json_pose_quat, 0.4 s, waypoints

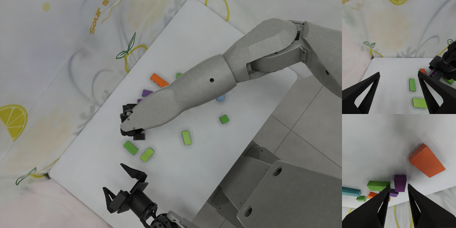R 546 29 30, 17 -23 -96, 77 64 -2, 41. L 447 248 191, 94 2 -35, 1 -100 -1, 89. Camera 406 17 839, 4 -6 -100, -79 -61 0
{"right": {"position": [0.546, 0.029, 0.030], "rotation": [0.127, 0.418, 0.897, -0.070], "gripper": 0.041}, "left": {"position": [0.447, 0.248, 0.191], "rotation": [0.008, -0.823, -0.003, -0.568], "gripper": 0.089}}

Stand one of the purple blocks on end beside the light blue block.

{"right": {"position": [0.547, 0.031, 0.032], "rotation": [0.128, 0.421, 0.895, -0.065], "gripper": 0.042}, "left": {"position": [0.447, 0.247, 0.189]}}
